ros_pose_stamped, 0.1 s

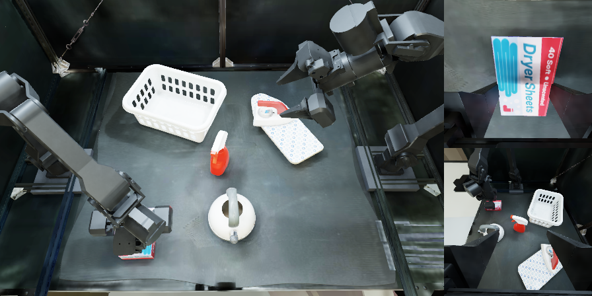R 12 -123 302, 4 77 -64, 100 -3 2, 86. L -180 222 23, 1 0 -100, -4 100 0, 71. Camera -420 12 777, 54 0 -84, -1 -100 0
right_pose: {position: {x: 0.0118, y: -0.1229, z: 0.3020}, orientation: {x: -0.646, y: -0.635, z: -0.312, w: 0.287}}
right_gripper: {position: 0.0858}
left_pose: {position: {x: -0.1804, y: 0.2218, z: 0.0234}, orientation: {x: -0.018, y: 1.000, z: 0.002, w: 0.006}}
left_gripper: {position: 0.0713}

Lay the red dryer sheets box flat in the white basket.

right_pose: {position: {x: 0.0118, y: -0.1230, z: 0.3020}, orientation: {x: -0.646, y: -0.635, z: -0.311, w: 0.288}}
left_pose: {position: {x: -0.1705, y: 0.2088, z: 0.0364}, orientation: {x: -0.074, y: 0.997, z: 0.002, w: 0.005}}
left_gripper: {position: 0.0690}
